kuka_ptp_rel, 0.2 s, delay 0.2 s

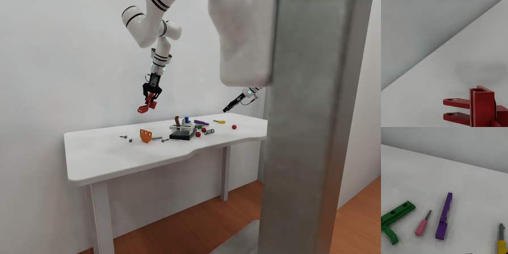R joints -13 86 -125 -104 7 20 29, 343 -259 101, 72 20 -67, 32 -95 5, 41. L joints -53 -99 -62 -86 -30 87 161, 462 162 175, 47 7 -88, -53 -78 -34, 23. Camera -428 576 273, 78 -58 -24, -60 -80 0

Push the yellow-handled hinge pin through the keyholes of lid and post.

R: PTP_REL {A1 -0.12, A2 4.49, A3 2.83, A4 2.84, A5 -1.92, A6 2.19, A7 1.20}
R: GRIP(41.8)
L: PTP_REL {A1 -4.47, A2 -1.93, A3 -2.17, A4 2.65, A5 -2.32, A6 3.63, A7 -8.01}
L: GRIP(10.0)
